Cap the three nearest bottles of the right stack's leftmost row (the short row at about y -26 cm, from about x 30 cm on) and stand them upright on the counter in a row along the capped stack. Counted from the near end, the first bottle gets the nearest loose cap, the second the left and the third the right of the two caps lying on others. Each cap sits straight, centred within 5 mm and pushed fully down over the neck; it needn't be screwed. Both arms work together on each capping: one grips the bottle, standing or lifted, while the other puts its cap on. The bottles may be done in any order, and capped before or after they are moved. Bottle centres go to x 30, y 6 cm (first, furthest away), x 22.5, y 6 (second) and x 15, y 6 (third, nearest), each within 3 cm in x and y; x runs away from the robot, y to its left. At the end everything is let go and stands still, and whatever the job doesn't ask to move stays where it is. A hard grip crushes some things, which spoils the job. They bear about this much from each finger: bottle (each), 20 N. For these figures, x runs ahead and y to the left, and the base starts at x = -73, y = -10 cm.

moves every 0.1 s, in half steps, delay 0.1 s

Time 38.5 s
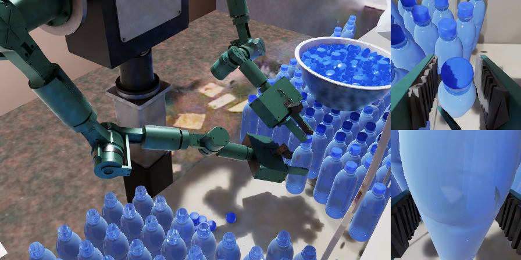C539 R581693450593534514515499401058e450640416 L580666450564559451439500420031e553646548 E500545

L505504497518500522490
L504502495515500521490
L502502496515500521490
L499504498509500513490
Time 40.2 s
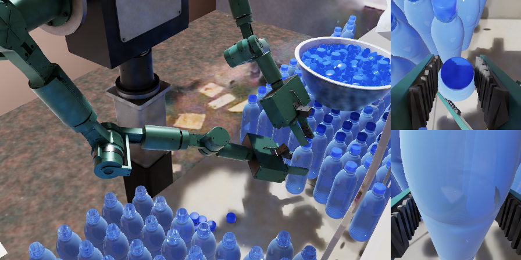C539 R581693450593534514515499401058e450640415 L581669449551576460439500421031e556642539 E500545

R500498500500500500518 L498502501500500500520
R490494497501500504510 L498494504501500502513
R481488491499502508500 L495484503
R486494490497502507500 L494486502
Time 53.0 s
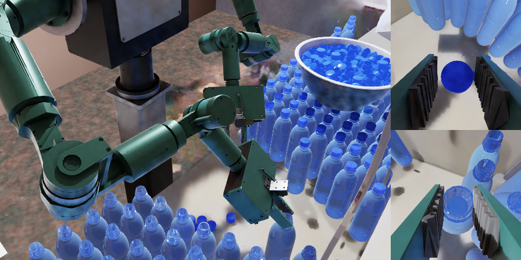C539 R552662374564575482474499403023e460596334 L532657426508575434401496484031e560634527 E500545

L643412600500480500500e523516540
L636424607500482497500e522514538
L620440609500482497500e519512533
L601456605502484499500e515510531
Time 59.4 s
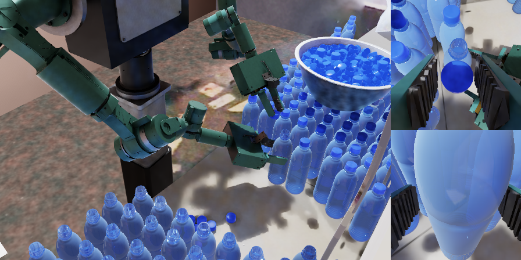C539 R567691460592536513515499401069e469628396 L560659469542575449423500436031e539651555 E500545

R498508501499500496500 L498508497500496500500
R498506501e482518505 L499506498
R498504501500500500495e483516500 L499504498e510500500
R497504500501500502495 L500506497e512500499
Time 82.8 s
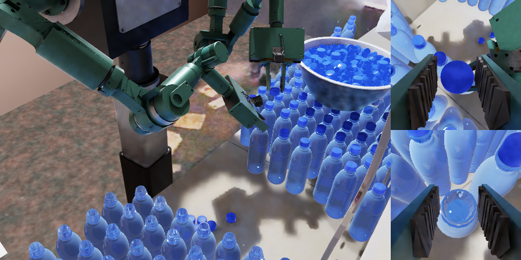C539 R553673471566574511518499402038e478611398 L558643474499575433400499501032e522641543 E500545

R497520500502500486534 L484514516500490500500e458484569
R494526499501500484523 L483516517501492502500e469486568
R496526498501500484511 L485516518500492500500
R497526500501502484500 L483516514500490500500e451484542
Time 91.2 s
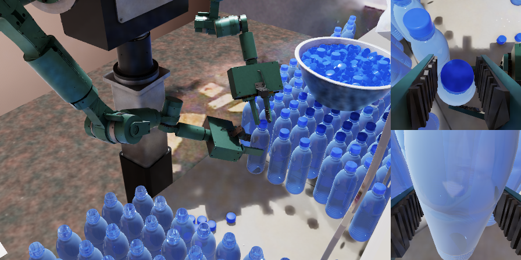C539 R552693471593534513515498401061e450628412 L552669470520574436405499469034e523639581 E500545

R491494494502502503511 L499492506500500500513
R481486491500504507500 L497482507
R485490493502504506500 L498486504
R486492490500504507500 L497488507
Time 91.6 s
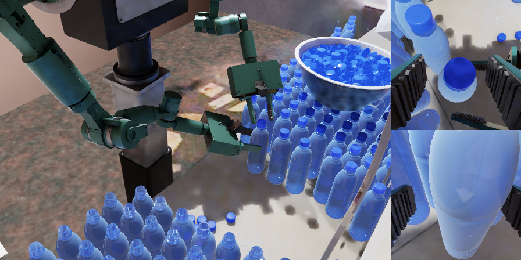C539 R550690473592536514515499401075e448629409 L552668471520575436405499469050e523639582 E500545

R482488488500504510500 L497484510
R487490492502504506500 L497488507
R486492490502504506500e485508489 L497488507
R480488489501504509500e481510484 L497484510
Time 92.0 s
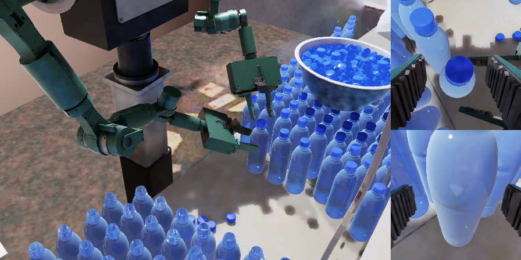C539 R546688471590541511513499401075e447631406 L551665473520575436405499469050e522639582 E500545

R487492492502504506500 L497488507
R487492492500504507495 L497488507
R480486489499504508495 L497484510
R485490493501502504500 L497488507
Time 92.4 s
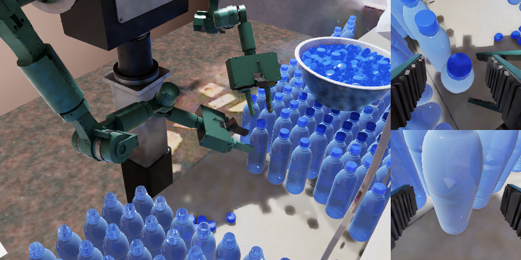C539 R543686469588546509511499401072e444632403 L551663475520575436405499469050e522639583 E500545

R485492493502502506495 L497490510
R481486491500504510495 L496486512
R487490492500504507495 L497490507
R487490492501504504495 L496490508
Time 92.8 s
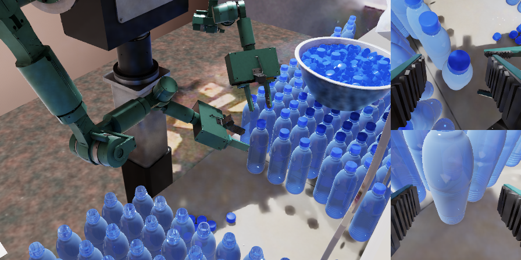C539 R539684468586551507509499400067e443632401 L550660477520575436405499469050e521639584 E500545

R480486489500504507495 L495486513
R485490493500504507495 L497490510
R496498498500502503495 L500496503
R500498500500500500495
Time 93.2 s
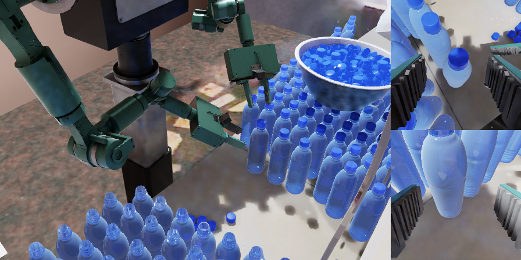C539 R537682466584554505507499400061e443633400 L550659479520575436405499469050e521639584 E500545

hold
hold
hold
hold
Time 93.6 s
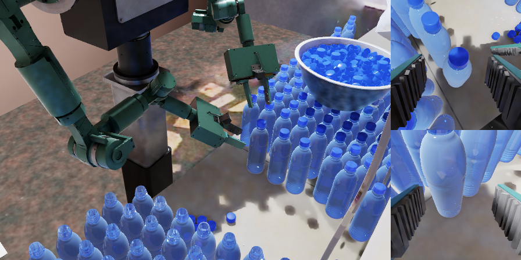C539 R537682466584554505507499400058e443633400 L550659479520575436405499469050e520639584 E500545

hold
hold
hold
hold
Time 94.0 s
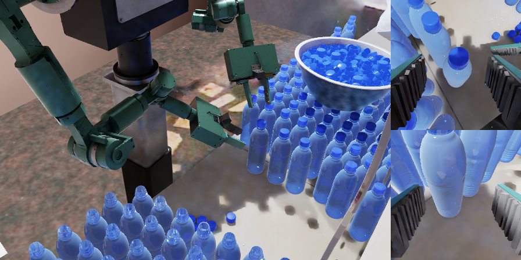C539 R537682466584554505507499400058e443633400 L550659479520575436405499469050e520639584 E500545

hold
hold
hold
hold
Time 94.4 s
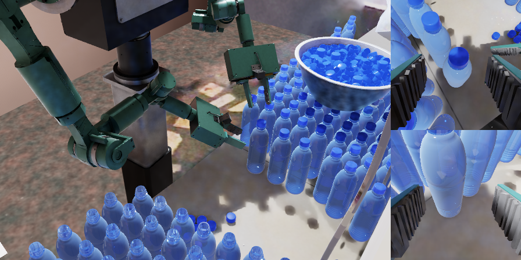C539 R536682466584554505507499400058e443633400 L550659479520575436405499469050e520639584 E500545

hold
hold
hold
hold
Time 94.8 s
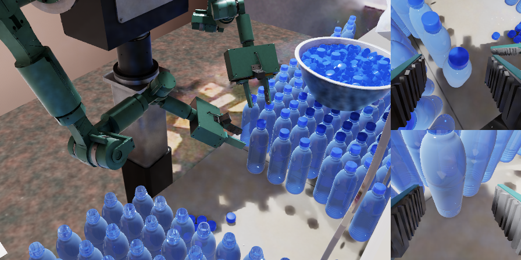C539 R536682466584554505507499400058e443633400 L550659479520575436405499469050e520639584 E500545

done
